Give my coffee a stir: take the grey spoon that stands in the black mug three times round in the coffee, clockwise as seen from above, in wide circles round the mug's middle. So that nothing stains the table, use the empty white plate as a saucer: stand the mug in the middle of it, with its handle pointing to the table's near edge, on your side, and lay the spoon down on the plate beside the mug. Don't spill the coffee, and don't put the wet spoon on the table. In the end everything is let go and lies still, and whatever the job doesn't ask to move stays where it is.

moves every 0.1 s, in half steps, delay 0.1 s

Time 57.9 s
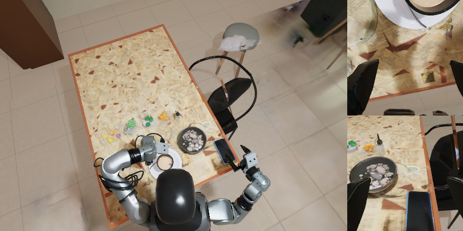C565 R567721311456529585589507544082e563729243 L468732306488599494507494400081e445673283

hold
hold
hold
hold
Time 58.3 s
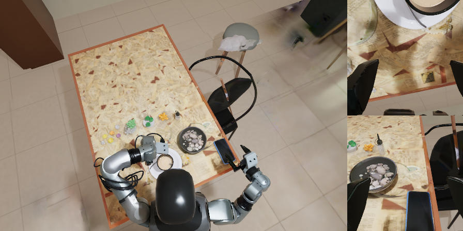C565 R567721311456529585589507544082e563729243 L468732306488599494507494400081e445673283

done
